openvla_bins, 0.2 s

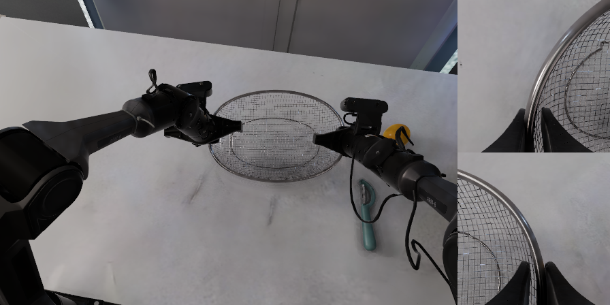R 255 -41 772, -2 -26 97, 100 7 4, 13. L -38 -35 783, 23 20 95, 97 -6 -22, 12. Camera 732, 0 -50 -86

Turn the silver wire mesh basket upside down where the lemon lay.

113 136 123 153 121 131 0 116 122 130 150 126 137 0
